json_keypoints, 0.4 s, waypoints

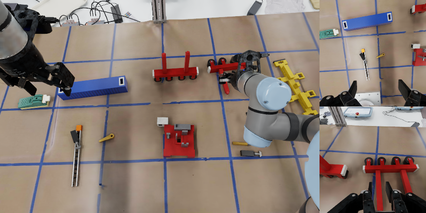R 619 -266 101, 68 8 -73, 10 -99 -2, 32. L 428 268 352, -7 3 -100, -6 -100 -2, 87. Camera 178 -25 797, 41 4 -91, -2 -100 -6
{"right": {"points": [537.9, -276.1, 188.7, 616.5, -240.7, 101.2, 621.6, -292.2, 100.3]}, "left": {"points": [437.1, 265.0, 471.5, 425.0, 214.8, 350.6, 431.7, 322.0, 353.1]}}

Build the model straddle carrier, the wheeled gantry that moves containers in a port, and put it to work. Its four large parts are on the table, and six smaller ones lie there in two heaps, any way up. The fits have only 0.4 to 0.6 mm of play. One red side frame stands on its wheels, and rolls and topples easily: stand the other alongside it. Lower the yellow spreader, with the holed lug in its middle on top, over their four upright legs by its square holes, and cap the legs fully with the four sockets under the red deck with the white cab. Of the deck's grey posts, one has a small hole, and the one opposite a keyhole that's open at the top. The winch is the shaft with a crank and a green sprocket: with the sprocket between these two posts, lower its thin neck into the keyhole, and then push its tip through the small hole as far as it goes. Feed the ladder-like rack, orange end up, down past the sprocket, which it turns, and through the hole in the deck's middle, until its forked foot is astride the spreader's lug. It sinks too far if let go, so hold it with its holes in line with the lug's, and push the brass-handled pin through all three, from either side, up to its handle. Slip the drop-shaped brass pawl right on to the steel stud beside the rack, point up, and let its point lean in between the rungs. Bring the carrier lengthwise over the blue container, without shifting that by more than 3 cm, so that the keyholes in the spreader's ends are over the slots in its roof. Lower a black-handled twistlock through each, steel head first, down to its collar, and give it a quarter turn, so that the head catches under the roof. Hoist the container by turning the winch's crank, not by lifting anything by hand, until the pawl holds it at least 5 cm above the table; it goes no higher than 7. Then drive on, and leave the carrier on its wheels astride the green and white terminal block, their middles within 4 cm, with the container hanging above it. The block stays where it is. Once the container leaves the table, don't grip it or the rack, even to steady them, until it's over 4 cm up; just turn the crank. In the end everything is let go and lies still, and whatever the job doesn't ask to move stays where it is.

{"right": {"points": [545.5, -279.1, 135.6, 631.3, -242.9, 55.7, 637.4, -294.2, 55.7]}}
